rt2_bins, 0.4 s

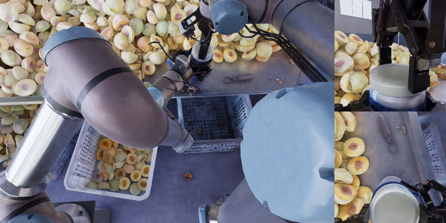R 579 -173 171, 2 -3 -100, -97 25 -3, 78. L 584 -178 130, 73 -66 -18, -67 -74 -1, 83. Camera 75 -2 760, 40 -4 -92, -5 -100 3

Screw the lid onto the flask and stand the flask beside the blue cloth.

0 128 128 128 128 128 129 145 128 128 128 128 128 128 131
